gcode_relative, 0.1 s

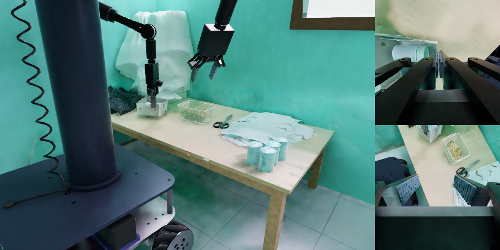R 401 -134 270, 17 48 -86, 95 -32 1, 70. L 454 232 78, -1 -2 -100, -83 -56 2, 2. Camera -319 -758 452, 67 65 -36, 70 -72 0

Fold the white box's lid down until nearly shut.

T1 G91 G1 X0.0 Y0.0 Z0.0 A0.0 B0.0 C0.0 S72.1
T2 G91 G1 X0.0 Y0.1 Z-0.4 A0.0 B0.0 C0.0 S0.0
